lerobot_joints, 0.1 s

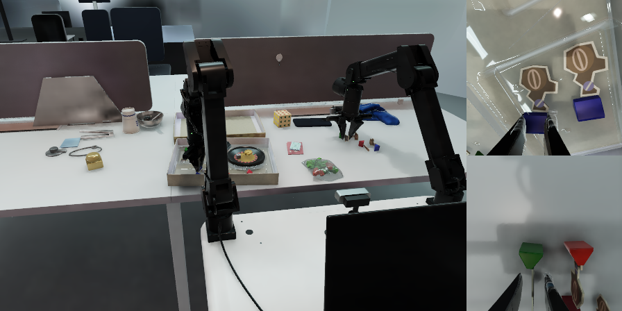R joints 10 126 105 -66 1 10, 425 -222 22, -2 -1 -100, 0 -100 1, 24. L joints 8 96 61 -52 0 128, 289 339 23, -2 -1 -100, -87 49 1, 20. Camera -619 366 559, 87 -13 -48, -15 -99 0
{"right_j1.pos": 10.1, "right_j2.pos": 125.9, "right_j3.pos": 104.7, "right_j4.pos": -66.4, "right_j5.pos": 1.2, "right_j6.pos": 10.3, "right_grip.pos": 27, "left_j1.pos": 7.7, "left_j2.pos": 95.8, "left_j3.pos": 61.0, "left_j4.pos": -52.1, "left_j5.pos": -0.1, "left_j6.pos": 128.0, "left_grip.pos": 23}

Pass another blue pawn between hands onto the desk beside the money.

{"right_j1.pos": 10.2, "right_j2.pos": 125.2, "right_j3.pos": 106.4, "right_j4.pos": -68.8, "right_j5.pos": 1.2, "right_j6.pos": 10.4, "right_grip.pos": 28, "left_j1.pos": 7.6, "left_j2.pos": 94.9, "left_j3.pos": 62.6, "left_j4.pos": -54.7, "left_j5.pos": -0.1, "left_j6.pos": 128.1, "left_grip.pos": 9}
